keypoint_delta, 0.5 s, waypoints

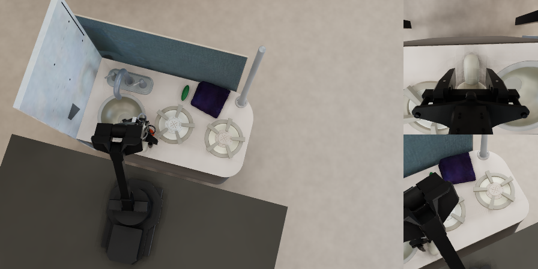R -177 1255 202, -3 99 -11, -96 0 28, 45. Camera 1296, 1 98 18, 100 -1 0

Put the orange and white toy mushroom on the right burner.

R502520500467499507532499488
